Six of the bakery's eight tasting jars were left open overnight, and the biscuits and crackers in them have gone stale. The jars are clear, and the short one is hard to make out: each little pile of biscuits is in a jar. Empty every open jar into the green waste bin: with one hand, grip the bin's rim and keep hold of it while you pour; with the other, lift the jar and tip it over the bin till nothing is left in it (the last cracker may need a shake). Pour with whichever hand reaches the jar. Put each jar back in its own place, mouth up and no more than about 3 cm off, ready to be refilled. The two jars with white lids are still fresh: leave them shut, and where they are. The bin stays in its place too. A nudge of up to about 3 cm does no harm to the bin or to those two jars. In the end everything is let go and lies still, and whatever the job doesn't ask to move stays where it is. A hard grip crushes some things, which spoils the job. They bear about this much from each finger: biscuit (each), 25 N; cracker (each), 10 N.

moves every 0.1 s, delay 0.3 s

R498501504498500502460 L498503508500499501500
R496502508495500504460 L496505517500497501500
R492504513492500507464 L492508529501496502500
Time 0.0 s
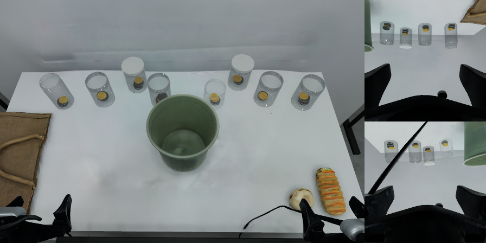C561 R573638279493542590400493496100 L422643283497551586400500496100

R490504517489500509483 L490508537501495502500
R487503520488500511494 L488508542502495502500
R485502522488500512500 L487507543502495502500
R483500523488501512500 L486507543503495502500
R483500523488503511500 L485508543503495502500
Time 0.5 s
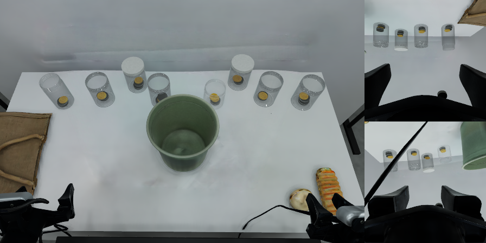C561 R571641283491551585401486498051 L420646292493552585400498493100

R481501523488504510500 L485508543503496501500
R479501523488504510500 L485509543503496501500
R476502523488504510500 L484509542504497501500
R475501523488505509500 L484510542504498501500
R476502523489506508500 L483510541504498501500
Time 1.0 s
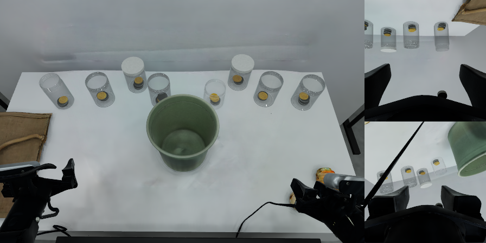C561 R565644290484565574404471504051 L415651308485552584401495486100

R476502522489506507500 L483510541505498501500
R475503521490507506500 L482509541505499501500
R474503520490507506500 L481506542506499501500
R474503520490508506500 L480505543507499501500
R474503520490507505500 L481505543508499501500
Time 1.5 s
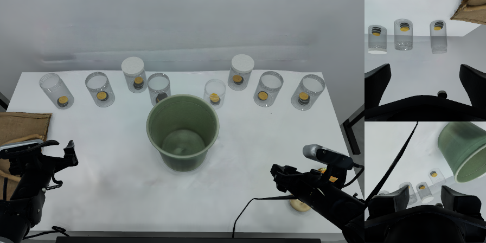C561 R555646298480575563409462518051 L409659323482551584402495482100

R473504519490507505500 L481506543508499501500
R472504518490508505500 L480507542508499501500
R471505517490508505500 L479508542508499501500
R472506516490509505500 L479508541508499501500
R472507515489509505500 L480509541507500501500
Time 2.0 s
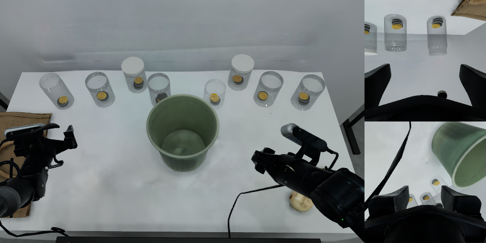C561 R546648305481583552415459533051 L402665339482548586402496481100

R472507514489509505500 L480509541507500501500
R472508513488509505500 L480509540507500501500
R473508513488509504500 L480510540507500501500
R473509512488509504500 L480510540507500501500
R473510512488508504500 L481510540507500501500
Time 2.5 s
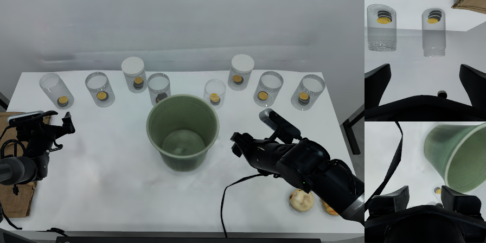C561 R535651312481588543423460549051 L395672354481543588402497480100

R474512511488508504500 L481510539507500500500
R476513511489507504500 L481509537507500500500
R483510507492505503500 L486505527506500500500
R487510505494504502500 L488504523505500500500
R489510505495503501500 L490503522505500500500
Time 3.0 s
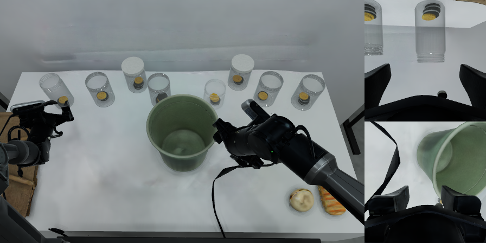C561 R524655318480593531432463564051 L387679369480537591402497480100

R490510505496503501500 L490503522505500500500
R491509505497502501500 L491502519504500500500
R493508504 L492502516504500500500
R494507504 L494501513503500500500
R494506504 L495501511503499499500
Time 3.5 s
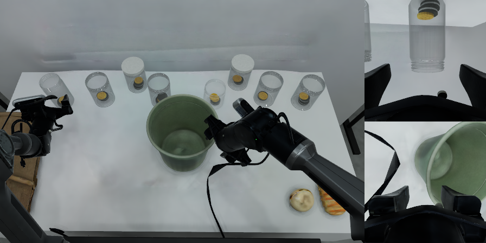C561 R520659320479594526437467570051 L384683378481534592402498480100

R495506503 L495500511503499499500
R495507503499501500500 L495501511
R495508502 L494501510
R496507501 L495500508
R496504501 L496499505
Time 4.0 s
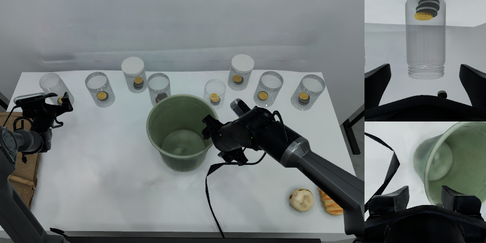C561 R519661321478594525437467570051 L382685382481532593402498480100

R497503501 L497498504
R497503501 L497499503
R497503501 L497499503
R497503501 L497499502
R498502501 L498498502
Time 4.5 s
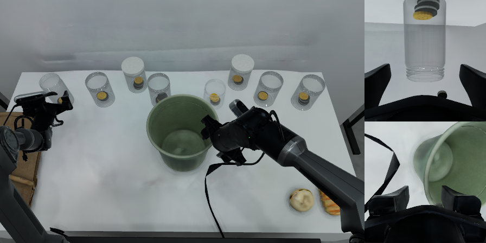C561 R518662321479594525438467571051 L381685384480531593402499480100

L499499501
hold
hold
hold
hold
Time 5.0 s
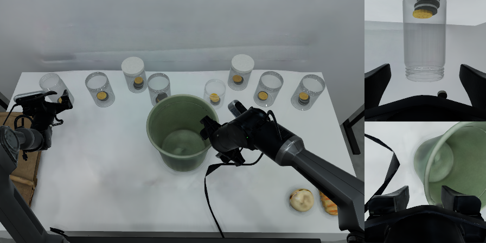C561 R518663321479595524438468571051 L381685384480531593402499480100

hold
R497506501 L497504511
R494512503 L494508522
R495512502 L495508520
R497513502499499500500 L498510519
R499512501 L500510518
R499513500 L500509518
R500513499 L501508516
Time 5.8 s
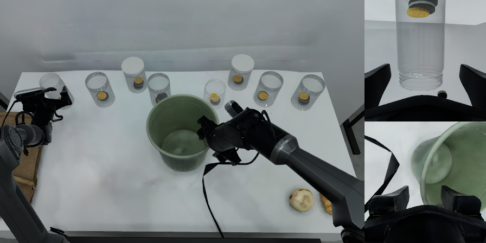C561 R516665323478594525438467571051 L378687390479530593402499479100

R502510498 L502506510
R502509498 L503505508
R502508498 L503504508
R502509498 L503504509
R502509498 L503504509
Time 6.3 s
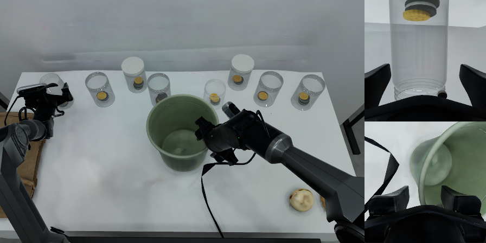C561 R514668324478594525438466571051 L377689396479530593402499478100

R501509498 L503505509500501500500
R501509498 L503505508
R502507498 L504503506
R502506497 L504502503
R503505497 L505501502
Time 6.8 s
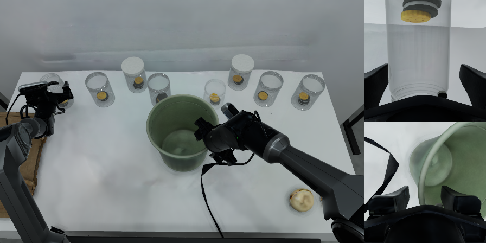C561 R514670324478594525438466571051 L376691399479530593402500478100

R503505496 L505501501
R503505496 L504501501
R503504496 L504501501
R502503497 L504501501
R501502499 L503500501
hold
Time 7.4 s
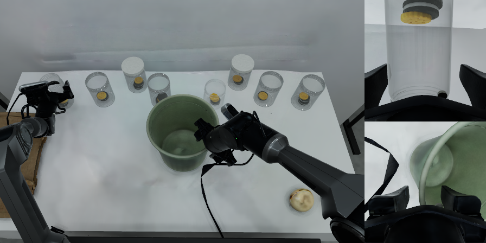C561 R514671324478594525438467571051 L376691399479530593402500478100

hold
hold
hold
R500500500500500500460 L500499500500501501460
R500500500500500500460 L500500500500501501460
R500500500500500500464 L500500500500500501460
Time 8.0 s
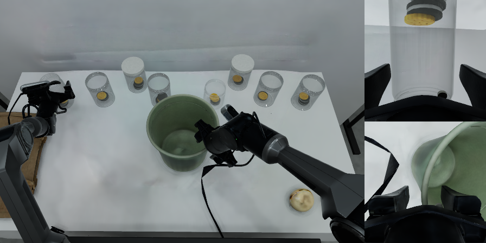C561 R514672324478595524437468571051 L377692400480530593402500479100

R500500500500500500483 L499499500500500500460
R500500500500501500491 L499499500500500500460
R500500500500501500491 L499500500500500500460
R501500500500501500491
L500488499500500501490
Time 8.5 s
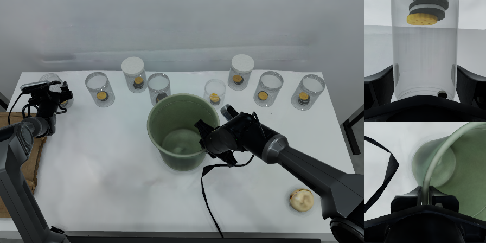C561 R514672324478595524437467570010 L377692400480530593402499479075

L502477498500501501490
L508466493501503504490
L514457490503505506490
L517458488503506507490
L523461486504508509490
L528463484504510510490
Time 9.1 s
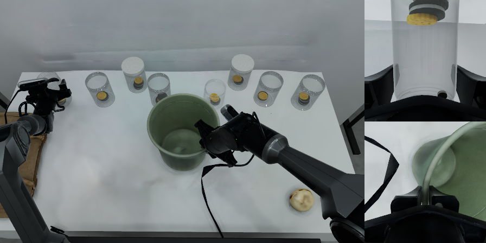C561 R514672324478595524437467571010 L378686399481530593402498481075

L531463482505511511490
L534464481506512511490
L536464481507512511490
L529472486506510509490
L529474486506510508490
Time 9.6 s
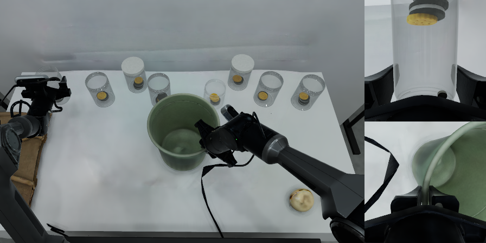C561 R514672324478595524437467571010 L386673392488526596401488491075

L531474484506511508490
L537472482507512508490
L540471482507513508490
L541472482508514508490
L541474482508514508490
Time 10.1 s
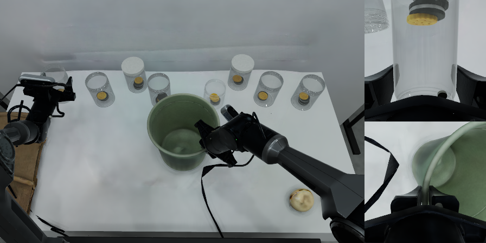C561 R514672324478595524437467571010 L397663386499520598403477504075

L542476482507514508490
L543477482507514507490
L544478482507514507490
L544479482507514506490
L544480482507514506490
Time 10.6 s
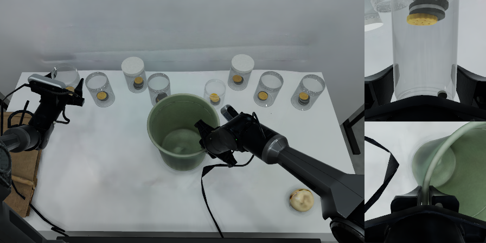C561 R514672324478595524437467571010 L410655380513514598407468517075

L544481482507513506490
L545482482507513506490
L545483482507513506490
L545484482507514505490
L545484482507514505490
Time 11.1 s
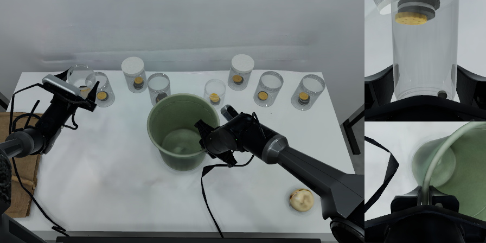C561 R514672324478595524437467571010 L428648373531509595415457532075

L545485483507513505490
L545485482508513505490
L545486482508513505490
L545486482508513505490
L544486482507513505490
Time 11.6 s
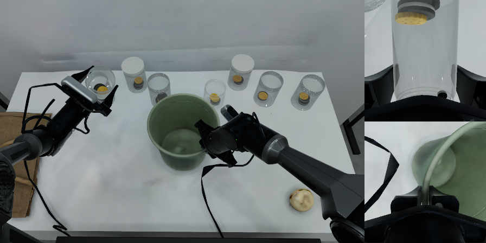C561 R514672324478595524437467571010 L445643367546506588426448542075

L544487482507513505490
L544487483508512505490
L544486484508512505490
L543485485509512505490
L542484487509512505490
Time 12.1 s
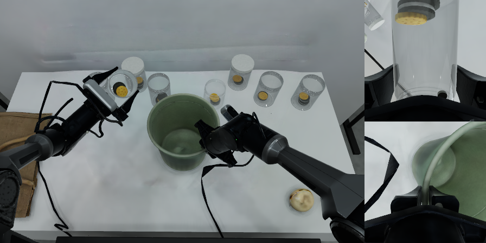C561 R514672324478595524437467571010 L462640361561503579438440550075

L542485487510512506490
L540487487509511506490
L529491490507507505490
L524494492507506506490
L521495494508505506490
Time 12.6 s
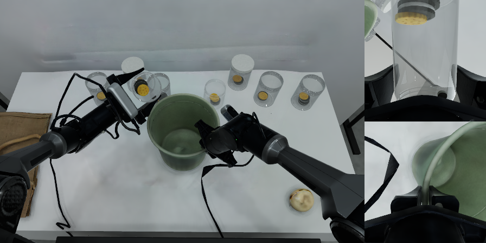C561 R514672324478595524437467571010 L478636356572501569450431553075

L520494494509505506490
L519495494508505505490
L513498496505503504490
L511500497505503505490
L509501498507502506490
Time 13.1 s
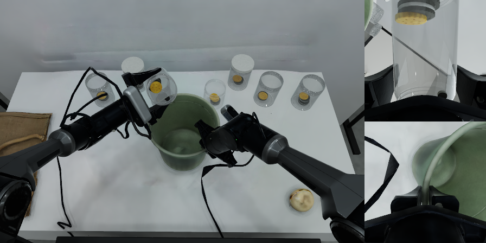C561 R514672324478595524437467571010 L489633352579499561462421548075

L510500498508502506490
L510500497509502506490
L509500498507502505490
L508500498511502508490
L508500498516501511490
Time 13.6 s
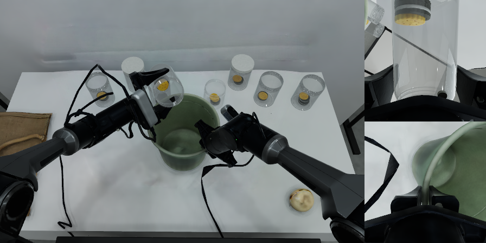C561 R514672324478595524437467571010 L493632350581499558469415542075

L506500499526500518490
L504501499534500524490
L502501501545499531490
L501501500552498536490
L501501500557498539490
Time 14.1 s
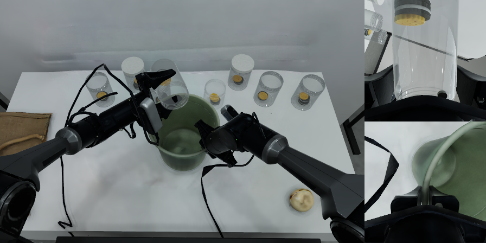C561 R514672324478595524437467571010 L495632350583499556484404522075

L501501500558498540490
L501500500555498537490
L501500500551499535490
L501500500534499523490
L501499500518499511490
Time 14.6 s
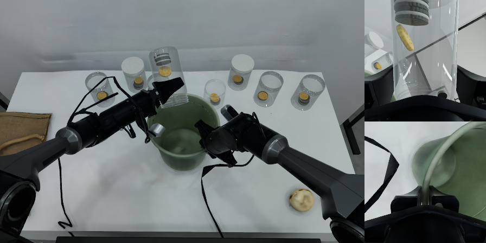C561 R514672324478595524437467571010 L495634350583499556532418452075

L501499500506500503490
hold
hold
hold
hold
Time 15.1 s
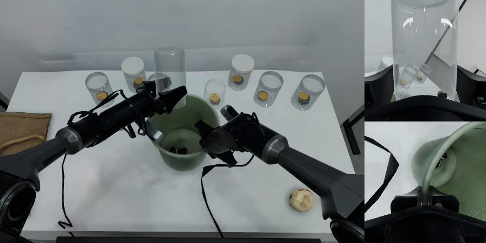C561 R514672324478595524437467571010 L494634351583499556548451427075

hold
L501499500489500492490
L501500500477501484490
L500500500465501476490
L500500500458501471490
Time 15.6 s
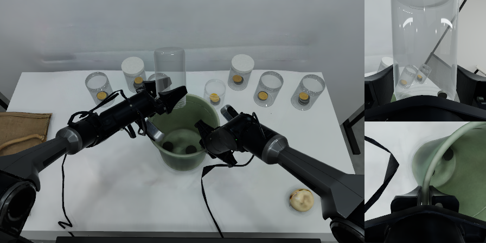C561 R514672324478595524437467571010 L495634351583499556548450428075

L500500500456501469490
L500500500455501469490
L500500500454502468490
L500501499454502468490
L496501501461501473490
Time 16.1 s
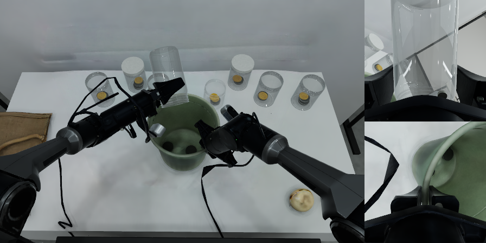C561 R514672324478595524437467571010 L495633350583499556525411462075

L493501502470500478490
L482504506476497482490
L473506510479494483490
L463509514481491485490
L458510515484490486490
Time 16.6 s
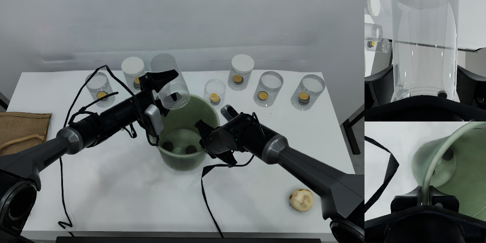C561 R514672324478595524437467571010 L495632350582499557490401513075

L456510515487489487490
L456510514489489488490
L457511514490489489490
L457512514491489489490
L456512514491489489490
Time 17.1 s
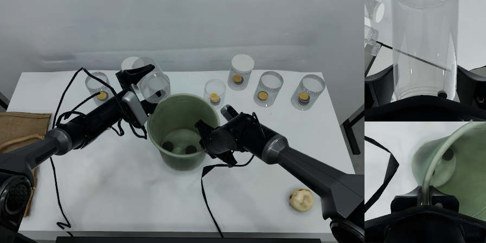C561 R514672324478595524437467571010 L481634356574497567469409529075

L456512514491489489490
L456511514492489489490
L457511513492490489490
L457512513492490489490
L457513513492489489490
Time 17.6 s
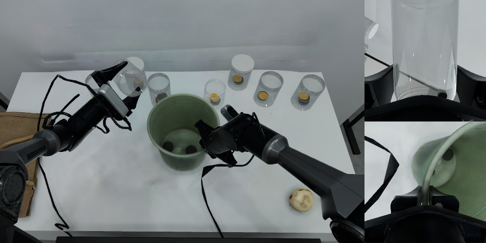C561 R514672324478595524437467571010 L466637362563495577455417532075

L457512514493489489490
L457512514493489489490
L457511515494489489490
L457509515495488489490
L457509516495488489490
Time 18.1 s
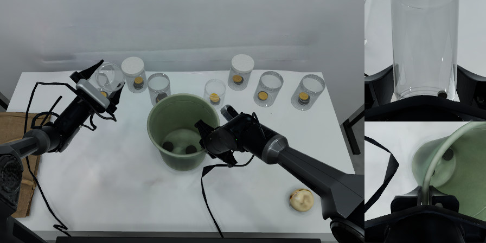C561 R514672324478595524437467571010 L448641369549496587439427531075

L457509515495488489490
L456511516495487489490
L456514516494487490490
L456516516493486490490
L456518515493486489490
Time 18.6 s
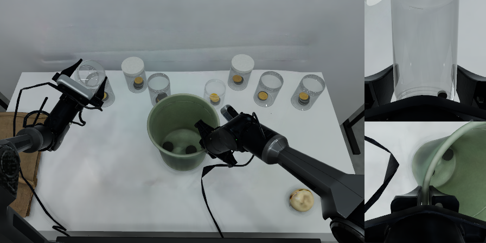C561 R514672324478595524437467571010 L432645376534497594426438525075

L456519515493486489490
L456520515493486489490
L457521515493486488490
L458522515493486488490
L460523514493487487490
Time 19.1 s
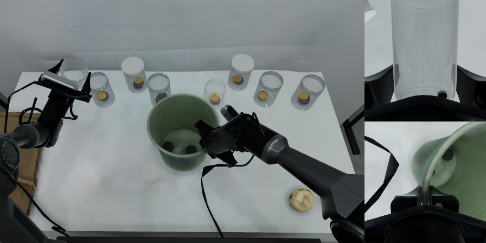C561 R514672324478595524437467571010 L416651383516501599415450514075

L460525514493487487490
L461527514493488486490
L462528514494488485490
L464529514494489485490
L465530513494489484490
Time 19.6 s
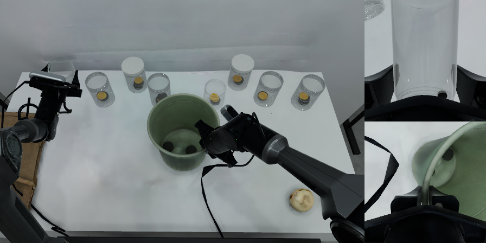C561 R514672324478595524437467571010 L401659390499508600407464502075

L467532513494490484490
L468533512494491484490
L470535510495492485490
L474534508496493487490
L481526505497494491490
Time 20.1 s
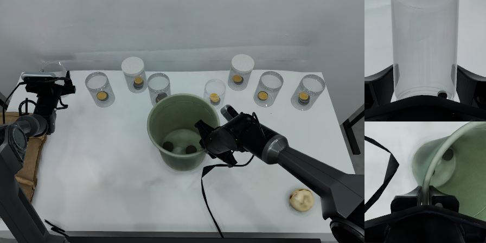C561 R514672324478595524437467571010 L389670396488516598402480491075

L485522503497495493490
L488518502498497495490
L490517502499497495490
L491515501499498496490
L492511500499498497490
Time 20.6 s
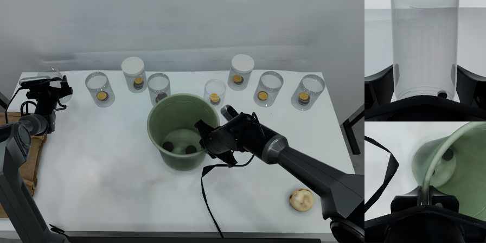C561 R514672324478595524437467571010 L380683400482524595402494483075

L493508499
L494507499
L494507499
L495507499
L494506499500499498490
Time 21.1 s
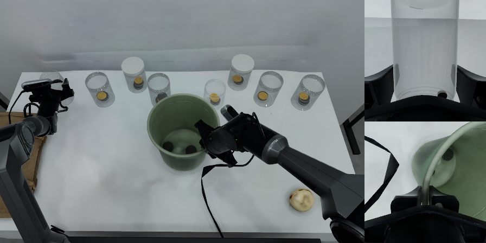C561 R514672324478595524437467571010 L379688401481525595402497481075

L495503499
L495502499
L496501498
L496501498
L496501498
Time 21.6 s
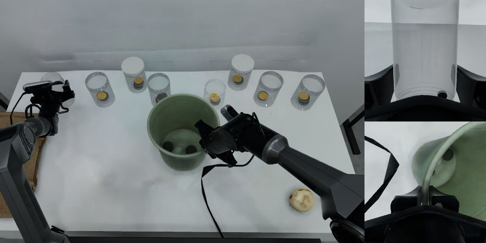C561 R514672324478595524437467571010 L379691401481526595402498481075

L496501498
L497502498
L498501499
hold
hold
hold
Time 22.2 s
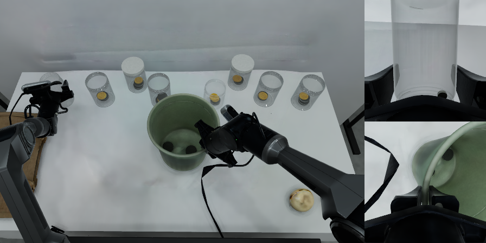C561 R514672324478595524437467571010 L378691401480526594402500480075

L501501499500500500526
L500501499500500500526
L500501500500500500522
hold
hold
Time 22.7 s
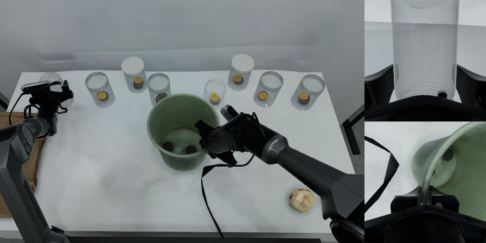C561 R514672324478595524437467571010 L377691401480526594402500480087

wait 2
L502496492
L504493484
L507489473
L507482468
L510480465501501502500
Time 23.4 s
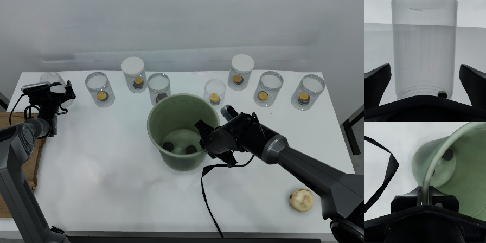C561 R514672324478595524437467571010 L378692399481527594402500480099

L513480465
L522485469501504501500
L529490474500507501500
L537493482500509501500
L543494489500510501500
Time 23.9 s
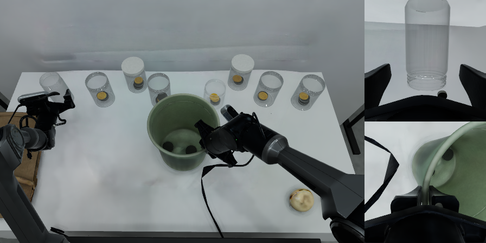C561 R514672324478595524437467571010 L382688386481528594402500480099

L547495496500510501500
L547495499500509501500
L547496502499509501500
L543497503499508501500
L530498502500505500500
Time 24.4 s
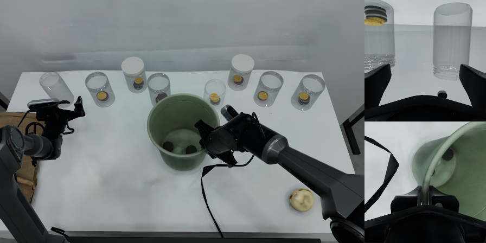C561 R514672324478595524437467571010 L396687380492529595400500491099

L524501503499504500500
L520502504499503500500
L520503505499503500500
L518504505499503501500
L511504504
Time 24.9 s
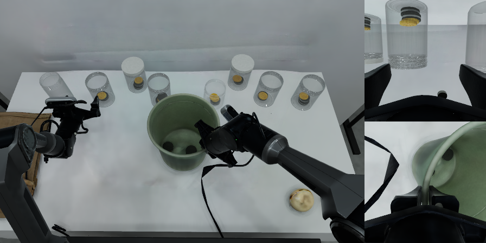C561 R514672324478595524437467571010 L410686381501529596400500501099

L507506505
L504507507
L504508508
L504508508498500500500
L505508507
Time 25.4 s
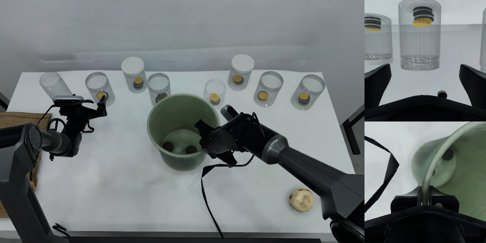C561 R514672324478595524437467571010 L415687382505529596400500505099

L505508507
L504506505
L502505503
L501504501
L501503501
